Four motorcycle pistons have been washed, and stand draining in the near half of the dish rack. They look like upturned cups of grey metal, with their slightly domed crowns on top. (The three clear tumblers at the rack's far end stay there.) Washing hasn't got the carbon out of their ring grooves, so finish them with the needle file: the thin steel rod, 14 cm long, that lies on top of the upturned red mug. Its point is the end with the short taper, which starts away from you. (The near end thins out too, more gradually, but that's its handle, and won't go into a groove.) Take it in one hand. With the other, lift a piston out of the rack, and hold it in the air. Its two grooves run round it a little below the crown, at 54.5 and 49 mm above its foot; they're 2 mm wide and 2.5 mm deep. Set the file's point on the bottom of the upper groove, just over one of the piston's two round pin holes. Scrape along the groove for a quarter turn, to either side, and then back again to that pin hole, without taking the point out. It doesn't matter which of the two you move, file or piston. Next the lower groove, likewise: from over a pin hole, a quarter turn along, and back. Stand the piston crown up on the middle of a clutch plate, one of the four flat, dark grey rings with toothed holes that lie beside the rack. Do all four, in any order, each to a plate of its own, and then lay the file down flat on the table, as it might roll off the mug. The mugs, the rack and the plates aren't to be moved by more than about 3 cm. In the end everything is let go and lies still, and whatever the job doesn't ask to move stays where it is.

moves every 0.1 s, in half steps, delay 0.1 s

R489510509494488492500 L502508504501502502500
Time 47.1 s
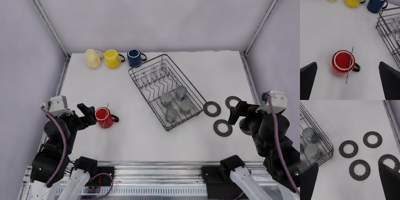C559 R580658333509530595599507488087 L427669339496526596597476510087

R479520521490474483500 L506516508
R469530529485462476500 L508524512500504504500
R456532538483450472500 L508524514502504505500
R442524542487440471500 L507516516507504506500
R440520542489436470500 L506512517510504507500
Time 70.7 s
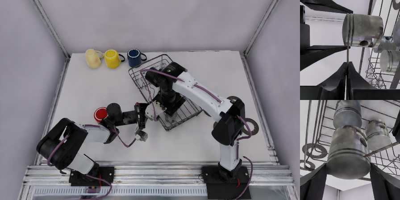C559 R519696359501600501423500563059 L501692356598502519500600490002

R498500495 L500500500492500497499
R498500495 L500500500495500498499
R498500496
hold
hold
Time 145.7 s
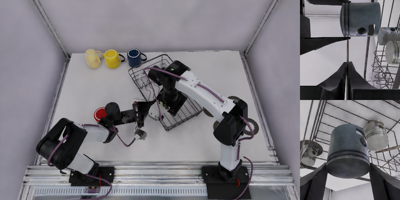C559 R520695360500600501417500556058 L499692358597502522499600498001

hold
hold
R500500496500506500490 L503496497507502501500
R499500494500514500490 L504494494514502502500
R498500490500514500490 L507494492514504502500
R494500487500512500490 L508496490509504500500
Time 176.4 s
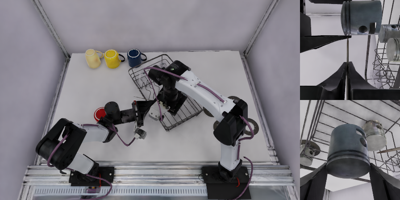C559 R519695360499600501417499555058 L498692359597502523498600498001

R510496493500510496490 L506500493496502495500
R511496495500508496490 L505500496
R509496496500506496490 L503498497
R509496496500506496490 L502494495
R509496496500506496490 L502490495
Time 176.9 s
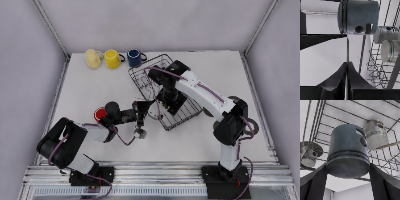C559 R520695360499600501419499558058 L498693359597503523499600492002

R509496496 L502492495
R507496497 L502496495
R506496499
R504496500 L498504496
R501496502 L499506498
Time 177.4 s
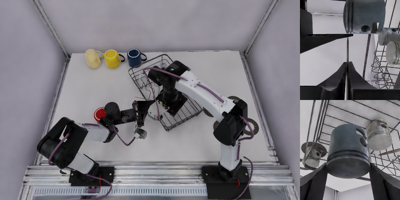C559 R520695359501600500420501560058 L499691359597500523501600495001

R499496503 L499506498
R499496503 L500504500
R497498503
R497498503
hold
hold
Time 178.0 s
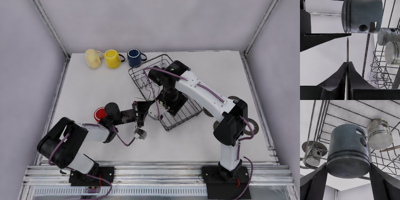C559 R521694359501600500420501560058 L499692359597500523501600495001

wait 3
R496502495 L503502497496502502500
R491502491 L506504493494504501500
R490502487500502500490 L508504490494504501500
R487502486 L510500489496504500500
R491502489 L508500490
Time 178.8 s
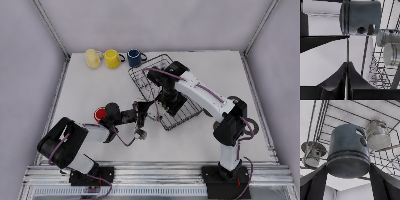C559 R520694358501600501420500560058 L499692358598501522501600493001

R493502490500506500490 L507500492
R494502492 L504500494498502501500
R495502494 L505500496
R498502495 L501502497496502500500
R498502496 L501502497493502499500
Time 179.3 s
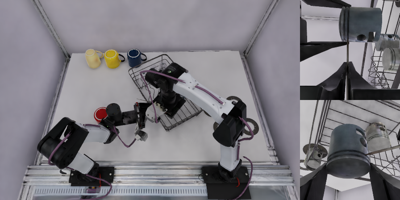C559 R518694357501600501421500561058 L501692356598501520500600493001

L501504497487500499500
R498502496 L501504497484500498500
R498502496 L501506497481500497500
R498500496 L501506497479502496500
R498500496 L503506497477502497500
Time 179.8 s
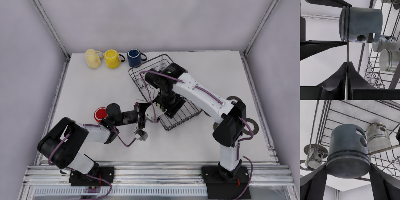C559 R518694357501600501422501562058 L501692356598501520502599487001

L503508497478502499500
L501508497482500499500
R499500498 L501508497487500501500
L502504499502500504500
L502500499513500505500
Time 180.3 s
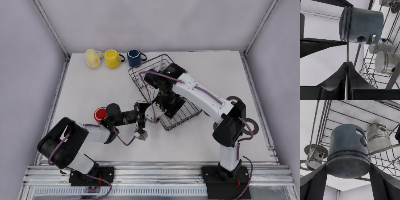C559 R518694356501600501422501562058 L501693356598500520504598480001

L501500497513502505500
L501500497511502506500
L501502497508502503500
L502502499506500504500
hold
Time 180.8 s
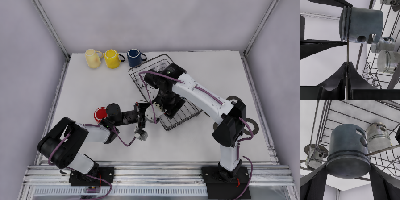C559 R518694356502600501422501562058 L501693356598501520503599484001

hold
hold
hold
hold
hold
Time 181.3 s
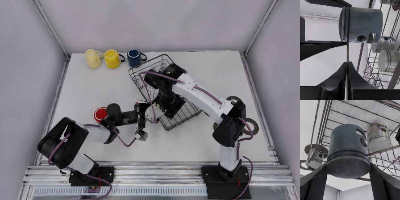C559 R518695356502600501422501562058 L501693356598501519501599487001

hold
R501498497501510502490 L502498499
R502498495501518502490 L501498497500502500500
R505498491501530502490 L505498496
R507498490501540502490 L506498495
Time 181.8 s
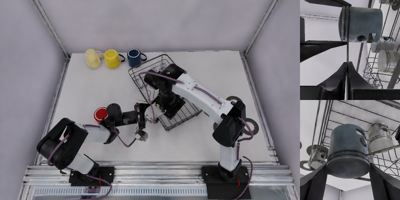C559 R518695356502600500424501565058 L501693356598502519501599487001

R509498487499550503490 L509498491502504499500
R511496486499558503490 L510498489
R510496484499562503490 L510496489502506499500
R510496484501564502490 L509498487502506499500
R510496484501566502490 L509498487500506500500
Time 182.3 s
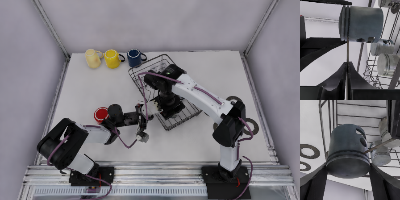C559 R520695353502600500445501584058 L503693354598502518500599487001

R509496487501566502490 L511498486500508500500
R509496487501566502490 L511498486500508500500
R509496487501566502490 L509498487499508498500
R508496488501566502490 L511498486499508498500
R508496490501566502490 L511498486499508498500
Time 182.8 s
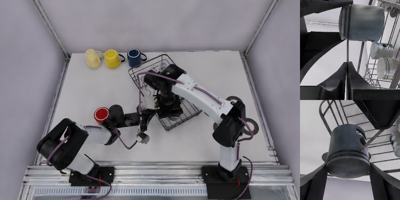C559 R521695350502600500479501598058 L504693353599502516500599487001

R508496490501568502490 L511498486499508498500
R509496491501568502490 L511498486499508498500
R509496496501568502490 L509498487499506498500
R509496496501568502490 L509498487499506498500
R508496499501568502490 L508498488499506498500
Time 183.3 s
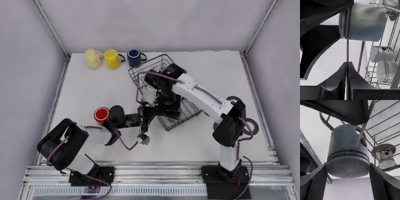C559 R522695347502600499515500599058 L505693351599502514500599487001

R508496499501568502490 L508498488499506498500
R506496499501568502490 L507498490499506498500
R504496500501568502490 L507498490
R503496503501568502490 L505498491
R503496503501568502490 L505498491
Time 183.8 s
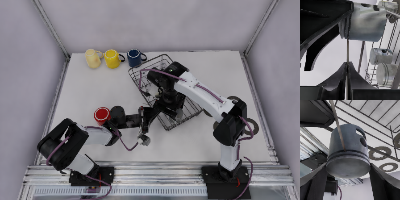C559 R523695346502600499550500587058 L506693350599502513500599487001

R502496505503560501490 L504498494
R502496505503552501490 L504498494
R503496507503534501490 L502498495
R504496509502520504490 L502498495
R505496511502512504490 L502498495
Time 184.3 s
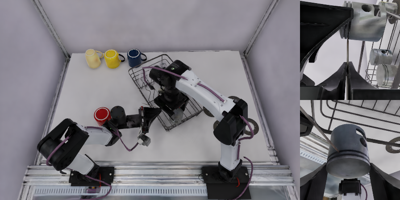C559 R523695345502600499572499569058 L506693350599502513500599487001

R505496511502508504490 L502498495
R504496509501506502490 L502498495
R503496507 L501498497
R503496507
R502496505
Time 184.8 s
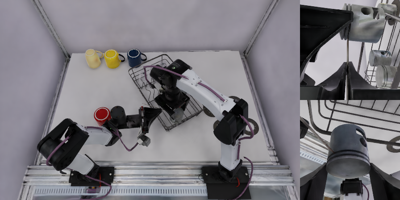C559 R524695346502600499574499567058 L506693349599502511500599487001

R500496504
R499496503
R499496503
R499496503
R499496503
R498496501
hold
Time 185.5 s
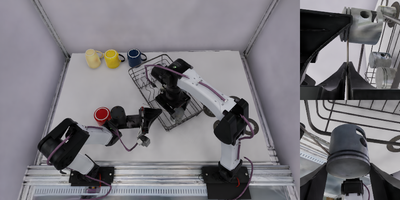C559 R524695346502600499575499566058 L507693349599501510500599487001

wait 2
R498500501501490502490
R500500500500482500490 L499502503
R499500503500468500490 L498502505
R501500502502458499490 L498502505
R498500501500448500490 L498502505
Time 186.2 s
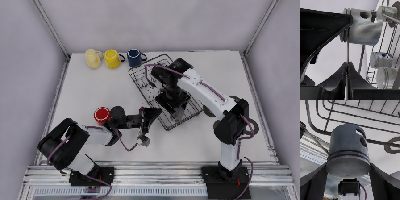C559 R525694347501600500571499570058 L507692349599501510500599487001

R497502499500440500490 L498502505
R496502500499434498490 L496502506
R493502499499432498490 L496502506499498503500
R494502501499430498490 L495502509
R493502503500430500490 L493502510499496503500
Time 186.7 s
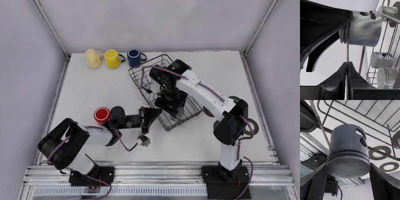C559 R524694348501600500547500588058 L507692349599501510501599488001

R494502505500430500490 L492502512
R492502506499430498490 L491504513
R491502504499430498490 L490504516499494503500
R491502504499428498490 L490504516499494503500
R490502507499428498490 L488504517499494503500
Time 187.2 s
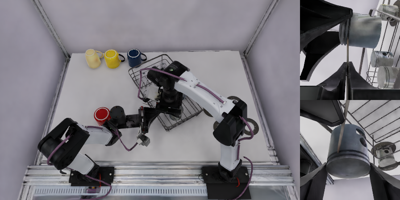C559 R524694350501600500512500599058 L506692349599501511501599488001

R487502506499428498490 L489504518499494503500
R487502506499428498490 L487504519499492503500
R486502508499430498490 L487504519499492503500
R484502509499428498490 L485504520499492503500
R484502507499428498490 L485504520499492503500
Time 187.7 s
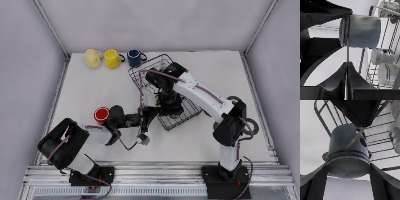C559 R522694352501600500475500597058 L505692351599501512501599488001

R482502508500428500490 L483504521499492503500
R482502508500428500490 L485504520499492503500
R482502508500428500490 L483504521499492503500
R482502508499430498490 L483504521499492503500
R483502506499434498490 L483504521499492503500
